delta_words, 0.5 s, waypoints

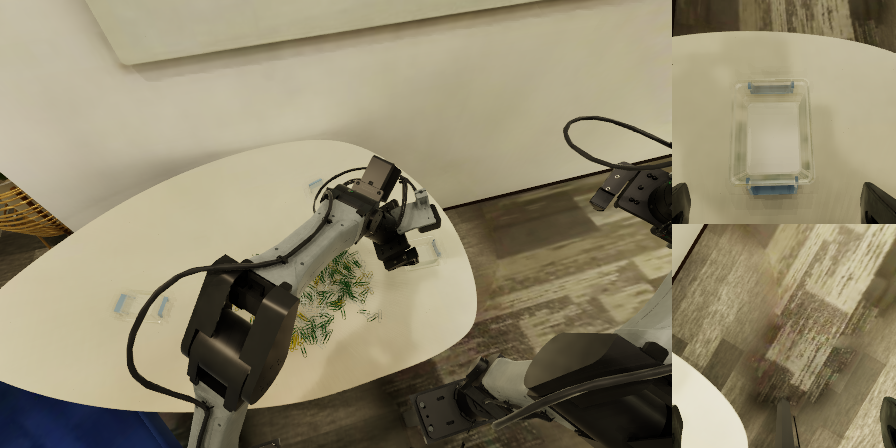R 438 407 266, 29 90 32, 75 0 -67, 98. L 147 606 343, 62 77 13, 20 0 -98, 84. Camera 701, 0 84 54, 100 0 0

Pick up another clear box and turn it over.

R tipaway 0 open 1 L left 52 up 24 near 13 ccw 16 tipright 2 open 14
